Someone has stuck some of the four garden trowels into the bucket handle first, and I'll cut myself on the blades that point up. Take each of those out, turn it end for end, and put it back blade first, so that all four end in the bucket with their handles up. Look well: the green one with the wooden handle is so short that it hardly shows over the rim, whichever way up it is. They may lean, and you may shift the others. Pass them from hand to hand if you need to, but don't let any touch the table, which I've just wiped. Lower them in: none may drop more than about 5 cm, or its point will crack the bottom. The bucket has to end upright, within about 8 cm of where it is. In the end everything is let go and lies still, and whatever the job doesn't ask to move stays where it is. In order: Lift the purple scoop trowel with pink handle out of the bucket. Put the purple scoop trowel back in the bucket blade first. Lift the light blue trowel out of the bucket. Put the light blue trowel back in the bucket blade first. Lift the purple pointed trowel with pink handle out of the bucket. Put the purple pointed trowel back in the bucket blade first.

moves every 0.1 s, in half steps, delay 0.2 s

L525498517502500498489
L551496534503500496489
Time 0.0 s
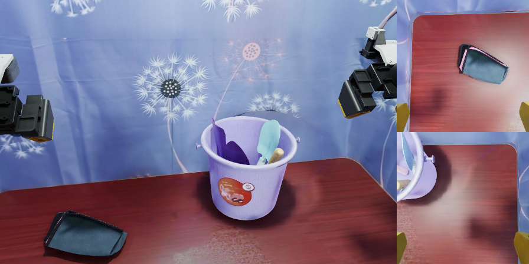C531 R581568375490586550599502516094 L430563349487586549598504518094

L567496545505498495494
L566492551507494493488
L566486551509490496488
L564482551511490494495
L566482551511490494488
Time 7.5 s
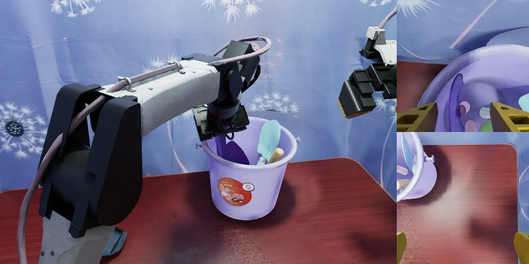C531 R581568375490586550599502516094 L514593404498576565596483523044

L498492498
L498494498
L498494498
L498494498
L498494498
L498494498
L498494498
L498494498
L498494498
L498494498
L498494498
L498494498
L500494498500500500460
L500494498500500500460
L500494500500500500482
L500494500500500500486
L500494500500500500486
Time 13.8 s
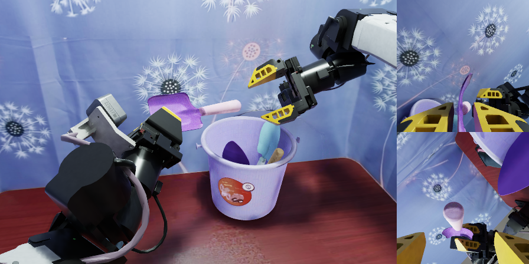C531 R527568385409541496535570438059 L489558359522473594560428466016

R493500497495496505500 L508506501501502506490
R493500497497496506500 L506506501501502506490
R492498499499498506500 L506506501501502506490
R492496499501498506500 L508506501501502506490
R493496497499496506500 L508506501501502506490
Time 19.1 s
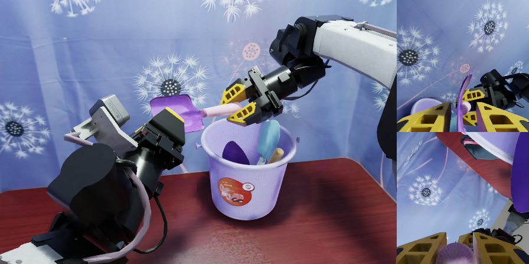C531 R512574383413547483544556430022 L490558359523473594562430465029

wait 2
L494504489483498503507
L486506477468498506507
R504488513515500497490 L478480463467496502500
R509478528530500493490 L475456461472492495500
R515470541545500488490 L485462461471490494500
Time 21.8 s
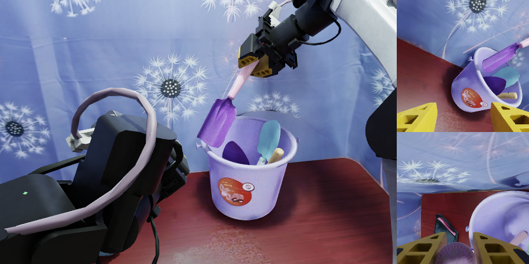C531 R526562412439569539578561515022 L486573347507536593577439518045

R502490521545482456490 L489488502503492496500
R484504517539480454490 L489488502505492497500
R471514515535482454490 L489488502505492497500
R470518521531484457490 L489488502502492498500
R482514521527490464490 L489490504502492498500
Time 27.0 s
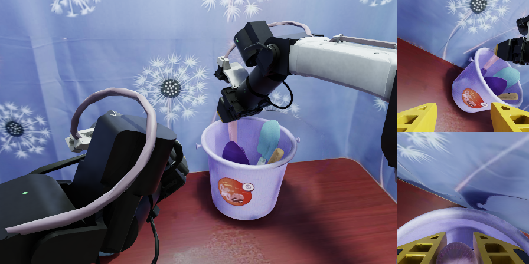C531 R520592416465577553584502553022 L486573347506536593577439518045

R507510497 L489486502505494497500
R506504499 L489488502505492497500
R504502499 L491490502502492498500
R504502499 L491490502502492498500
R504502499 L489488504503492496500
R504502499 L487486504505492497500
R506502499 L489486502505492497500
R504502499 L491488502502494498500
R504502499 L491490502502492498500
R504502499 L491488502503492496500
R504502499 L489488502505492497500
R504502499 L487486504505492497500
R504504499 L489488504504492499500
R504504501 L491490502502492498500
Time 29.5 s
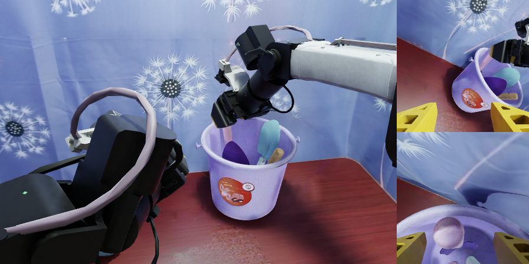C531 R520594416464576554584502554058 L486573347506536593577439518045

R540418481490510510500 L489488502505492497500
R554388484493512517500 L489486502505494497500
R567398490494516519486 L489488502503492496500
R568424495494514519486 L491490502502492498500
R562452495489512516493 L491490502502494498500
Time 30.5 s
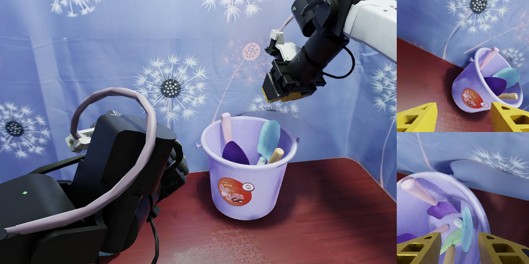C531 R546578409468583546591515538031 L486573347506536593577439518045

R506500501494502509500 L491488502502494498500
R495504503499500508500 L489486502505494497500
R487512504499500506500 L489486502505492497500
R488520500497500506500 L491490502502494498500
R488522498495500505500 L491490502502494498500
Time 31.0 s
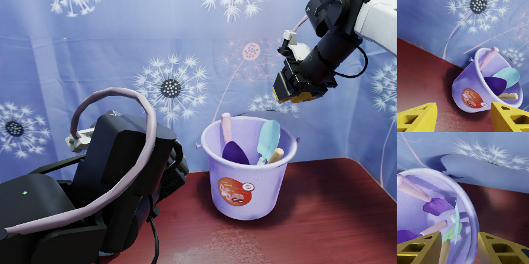C531 R550578409467583545592518534031 L486573347506536593577439518045

R488522498493500505500 L491490502502494498500
R486518497495500505500 L491490502502494498500
R486514497495500505500 L491490502502494498500
R489510496495500505500 L491488502503494496500
R489506496495500505500 L491490502502494498500
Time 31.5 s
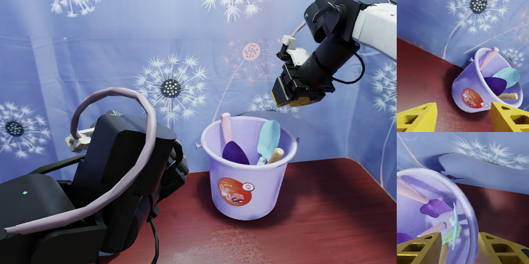C531 R550581410467583545592518534031 L486573347506536593577439518045

R489506496495500505500 L493494503
R489506496495500505500 L496496501
R489506496495500505500 L496496501
R489506496495500503500 L496496501
R491506496 L496496501
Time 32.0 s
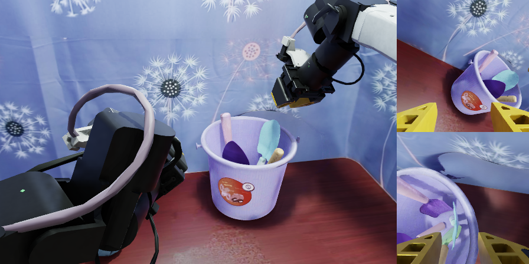C531 R550582410467583545592519534031 L485572347505535594577438519045

R494506497 L496498501
R494506497 L496498501
R494506497 L496498499
R494506497 L496498499
R494506497 L496498501
R494506497
R494506499
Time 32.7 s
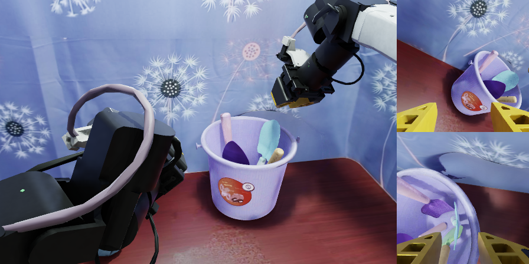C531 R550582410466583545592520533031 L485572347505535594577438519045

R496506499
R496506499
R494506499
R490522498
R486540497498498502500
R484548497
R484540497
R484526497
R488510498
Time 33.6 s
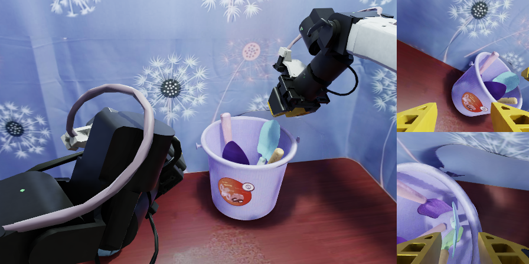C531 R548589410466583543592521533031 L485572347504535594576438519045

R490508498
R492508500
R492512500
R492514500
R491514502
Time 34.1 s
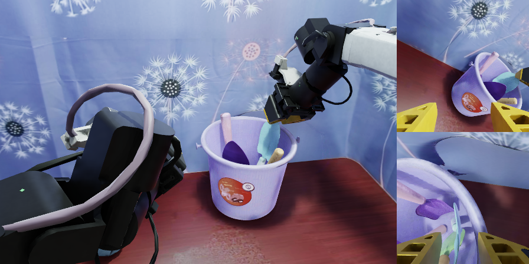C531 R547592409465583543592521533031 L485572347504535594576438519045

R491512502
R494508501
R496504499
hold
hold
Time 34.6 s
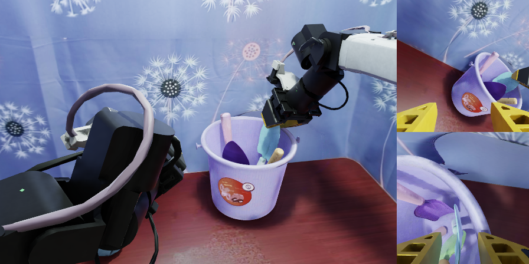C531 R546595410465583543592522533031 L485572347504535594576438519045

hold
hold
hold
hold
hold
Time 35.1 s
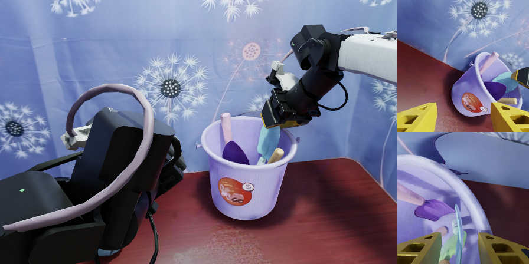C531 R545595409465583543592522534031 L485571347504535594576438519045

hold
hold
R500500502502498500469
R500500502502498500469
R500500500500498500491
R502500500500500500490
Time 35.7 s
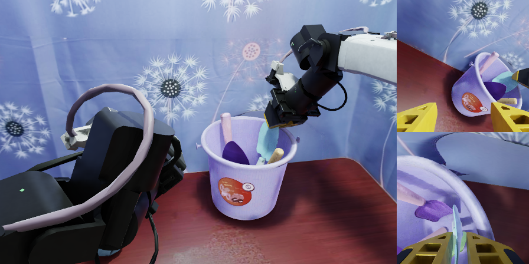C531 R545595410465583544592521534011 L485571347504535594576438519045

R502500500500500500490
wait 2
R498480502 L499502508504506491500
R493460503 L495502513508512481500
R488430508 L499512514506518479500
R482406521506500501490 L506530509501526484500
R483426523 L517534507500526492500
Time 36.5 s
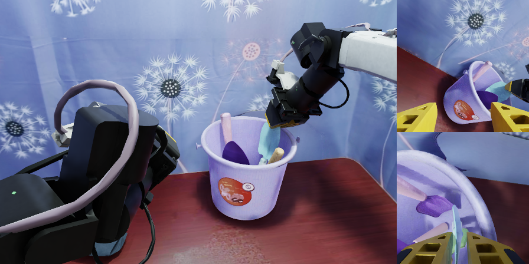C531 R545592408465584542592521534011 L482568350506529596570430517045

R484444521500500512490 L519534508500530490500
R484448517496502522490 L519532510503532484500
R490444510495502536490 L515532509506534481505
R498440502497502548490 L521532506506538481505
R510444488496504554490 L524532504504538480500
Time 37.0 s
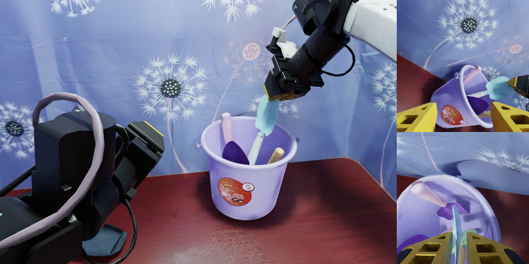C531 R542576409461581544591525535011 L479569354516522596560420508046

R513436476499504559490 L526532503502540478500
R505434460501502561490 L524532502502540476500
R498438455501502561490 L522532502503540474500
R490454453497500560490 L522534500501540474500
R487466453495500560490 L522540500497542475500
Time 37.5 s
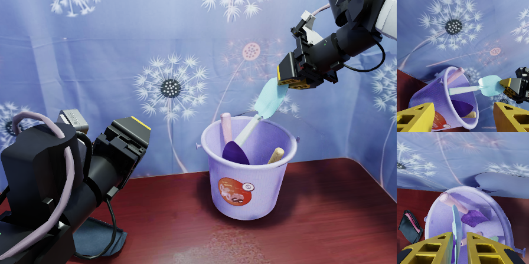C531 R545567407441565549581550531011 L476568358531507595547412492050

R479478451492500562490 L522538500497542475500
R474486446490500561490 L521536498497542473500
R468496443488498561490 L521536498495540473505
R464506440485496560490 L519538497493540472505
R461518440481494559490 L521534498493540474500
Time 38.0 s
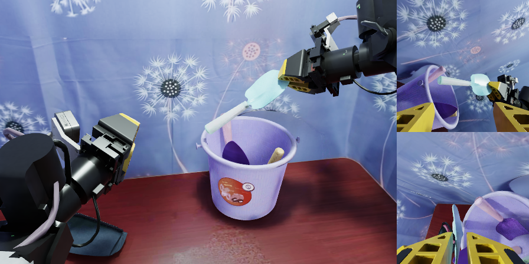C531 R541562400425536555560572535011 L474568362546492589529407477051

R459528439475494558490 L520538500491540474500
R468526455472492541490 L520540494487532481500
R473526460471492537490 L520540494485528483500
R475518469481496535490 L520528494491526484500
R474520465483496534490 L516526499491524484500
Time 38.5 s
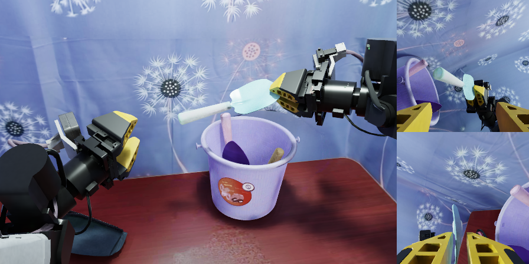C531 R534563390417510554534587536011 L474569365557481580511405470054

R483518481481498523490 L513530496488518488500
R490518490482500519490 L517520497491514494500
R493512495488502518490 L518510499494510499500
R491512492490502519490 L520506502496508499500
R493512495491502517490 L522502504500506502500
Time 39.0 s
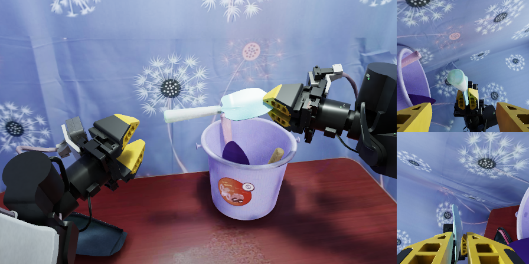C531 R530566384414497551516593534011 L475570366562477574499404471054

R494512497491502515490 L526502505500506502500
R494512497491502515490 L523502506
R494512499492504513490 L519500508
R495512505490504508490 L513500505
R498510510491504504490 L510502502
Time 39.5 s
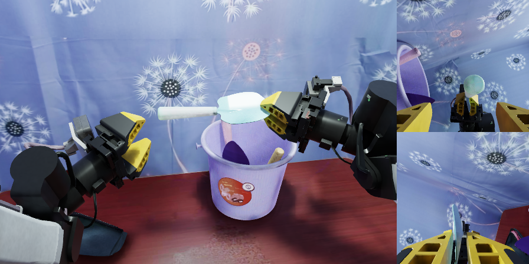C531 R528566380414487550506594534011 L478570368564478573497404473054

R502506513495504503490 L511504498
R502504511 L511504498
R500506510 L511504498
R500508510 L511504496
R500508510 L511504496
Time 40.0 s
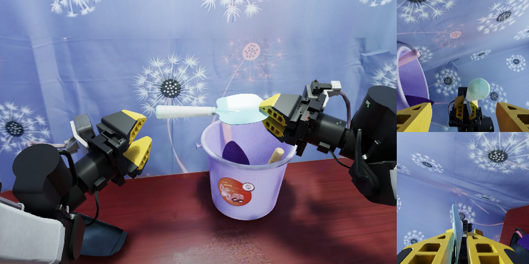C531 R527567379415485551502595532011 L478570369564477574497404473054

R500508510 L511504496
R500506510 L511504496
R500506510 L511504496
R500506510 L509504498
R500508510 L506504499
R500506510 L502504498
R500506510
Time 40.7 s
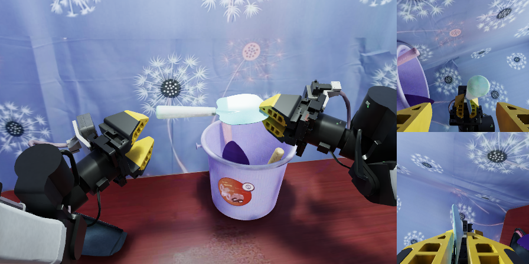C531 R527567379415485551502595532011 L479570369564478573498404472054

R500506510
R500506510
R500506510
R500508510
R499504508
R499500504
R499500504
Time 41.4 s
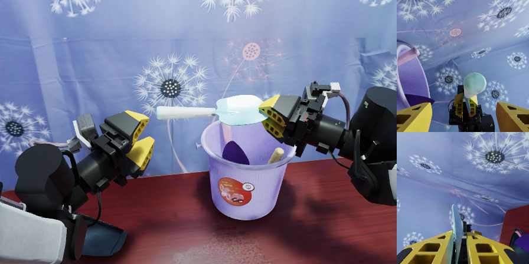C531 R527568380415486552503595531011 L479570369565478573498404472054

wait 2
L519488518503504505500
L538472536506506509500
L541464540508506510500
L529464532511502506500
L518476524507498503500
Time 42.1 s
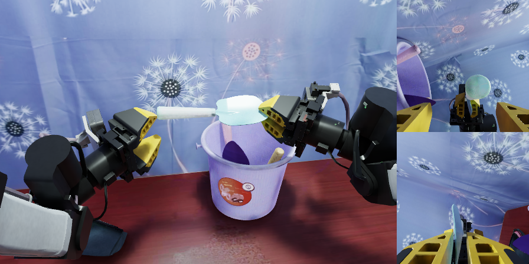C531 R527568381416486552503595530011 L483570372568480571500404473054

L512484521
L511484518
L509482518504496501500
L508482520
L508482520
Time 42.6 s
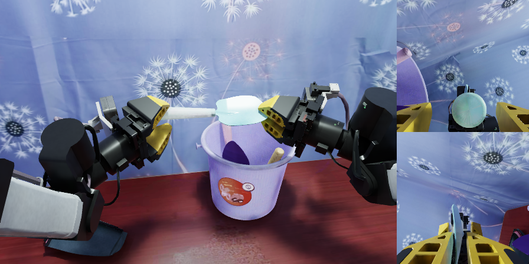C531 R527568381416486552503595530011 L488567375569480569502405470054

L505484515
R500496500 L502486511
L500488508
L501488506
L501488506
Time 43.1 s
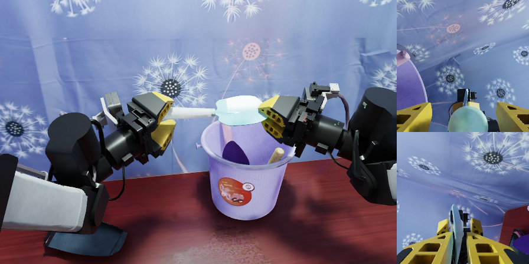C531 R527568381416486552503595530011 L489566377569480570503405470054

L499488506
L499488506
L499488506
L499488506
L499488506
L499490504
L500496502
hold
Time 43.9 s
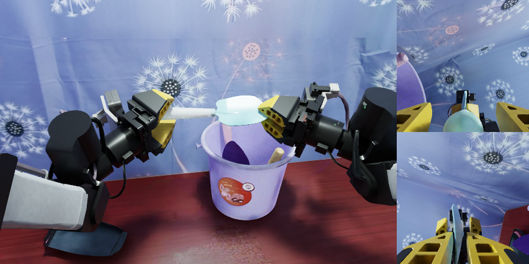C531 R527568381416486552503595530011 L489565378569480570503405469054

hold
L502498500502500500460
L502498500502500500460
L500498500502500500468
L500498500502500500475
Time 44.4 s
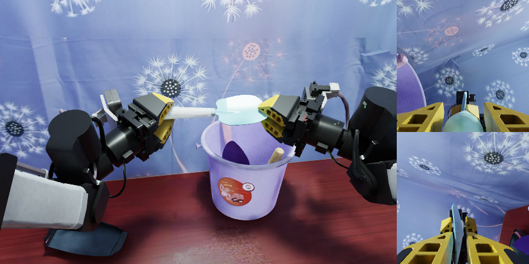C531 R527568381416486552503595530011 L489565378568479570503405469030

L500498500502500500475
L500498500502500500475
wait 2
R500500500500500500524
R500500500500500500524
R500500500500500500517
L500494498
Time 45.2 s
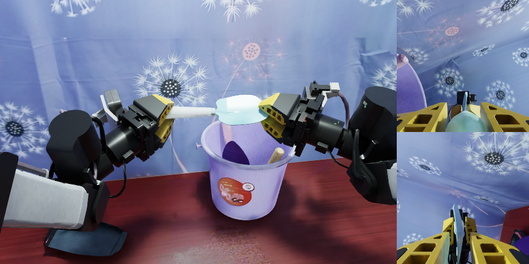C531 R527568381416486552503595530017 L489565378568479570503405469027

L500494498
L500496498
R527500499500500498511 L500494498
R553498498501502496511 L500496498
R572484487503500494506 L514490513504506513490
R572472473505498495500 L525486529505510525490
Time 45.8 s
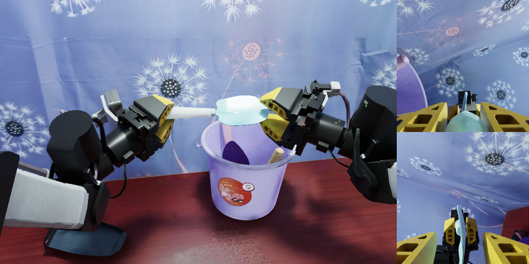C531 R527567381416486552503595531039 L489565378568479570503405469027

R551476469503492494500 L526486525507510526490
R523486476501490496500 L534484525514514533490
R505498485498490498500 L541488530513518539490
R502504490498492500500 L546484537518520546490
R503504494 L547480533521522549490
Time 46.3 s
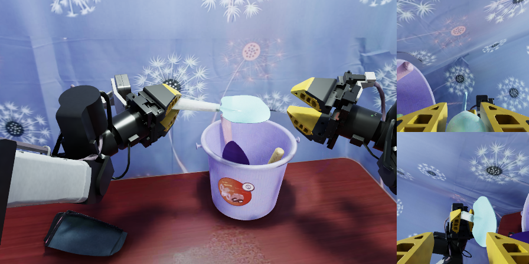C531 R540563379417486554506594534045 L493564386573490568516406470027

R505504497 L545478531525524550490
R506506499 L543476531528524548490
R506506499 L543478529530524548490
R506506499 L544480527530524548490
R506506499 L545480523532526549490
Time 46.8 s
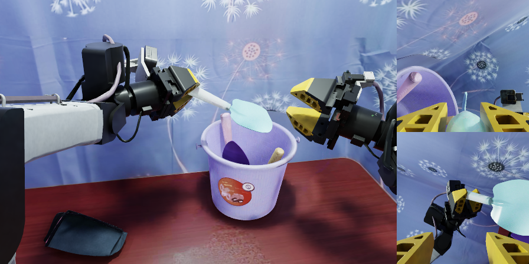C531 R539562378416486553506594534045 L500562395579510560538414465027

R506506499 L543480522532526547490
R506506501 L541484520534524547490
R506506501 L539488520532522545490
R504506501 L535496517532520547490
R504506501 L532500516530520546490
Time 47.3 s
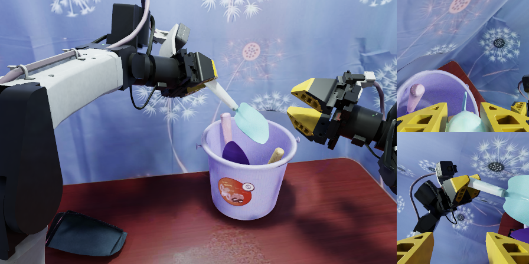C531 R540562378416486552505594534045 L509560401581533549557436449027

R504506501 L526508515530520546490
R502506500 L522512514530522546490
R500506500 L513520508526522546490
R500506500 L507526505526522546490
R502506502 L501528504520516532490
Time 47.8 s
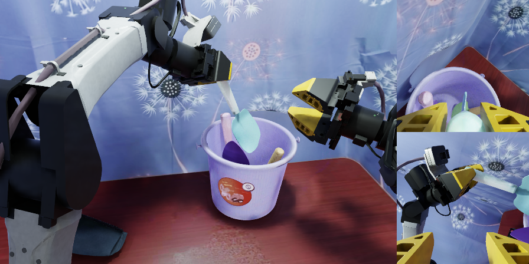C531 R540562378416486552505594534045 L515561403574552543565462434027

R502506502 L499526504515510517490
R502506502 L498524500505506507490
R500504500 L499530494
R500504500 L498522487
R500504500 L499520486
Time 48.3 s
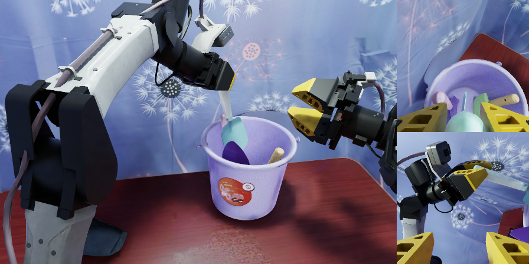C531 R540562378416486552505594534045 L516566405568559544565481426027

R500504500 L497506481
R500504500 L498488479
R500504500 L498474479
R500504500 L498470479
R500504500 L498470479
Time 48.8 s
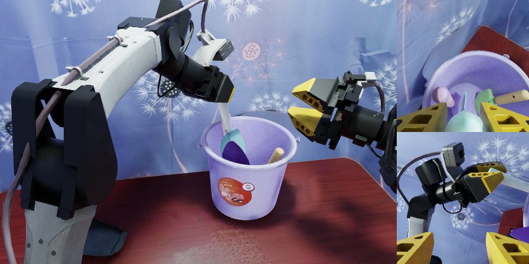C531 R540562378416486552505594534045 L516573405567561542565479427027

R500504500 L498470479
R500504500 L498470479
R500504500 L498470479
R500504500 L498470479
R500504500 L498470479
R500504500 L498470479
R500504500 L497474481
R500504500 L500484488
L501498492
L501504494
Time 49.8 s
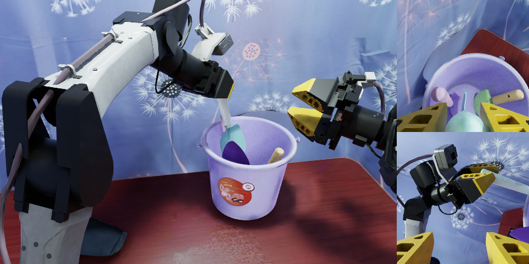C531 R540563378416486552505594534045 L515569404567560543564481426027

L501504494
L501502494
L501500494
L501500494
L503500494
L501500494
L503500494
L501500494
L501500494
L503530493
L505558493499504496490
L507576487496504497490
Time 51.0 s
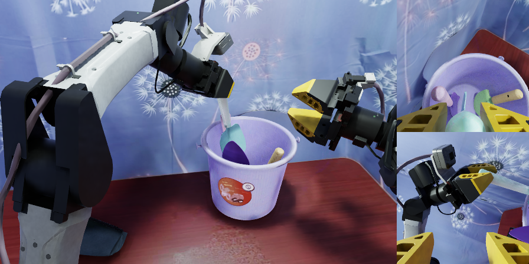C531 R540563378416486552505594533045 L515569404568559544564481426027

L507572483494504497490
L508556481494504497490
L506524481496504497490
L505514483
L507510487
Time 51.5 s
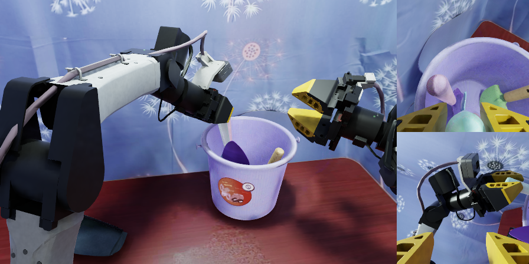C531 R540563378416486552505594533045 L516584404568559543564481426027

L507516487
L505518487
L505518487
L504514489
L504512489
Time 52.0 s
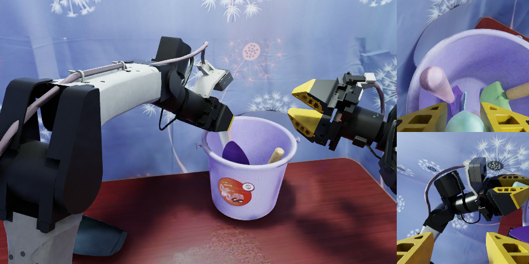C531 R540563378416486552505594533045 L516588403568559543564481425027

L504512489
L504506489
L502500488
L502496490
L504496491
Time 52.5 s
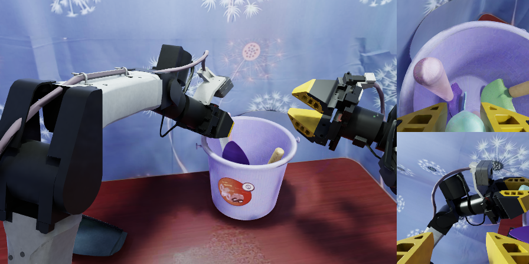C531 R540563378416486552505594533045 L517591403568559543563481425027

L504494491
L504496491
L504496491
L502496490
L502496490
L502496490
L503496493
L503496493
L503496493
L503496493
L503496493499502496516
L503496494499502496516
L503496493496500497513
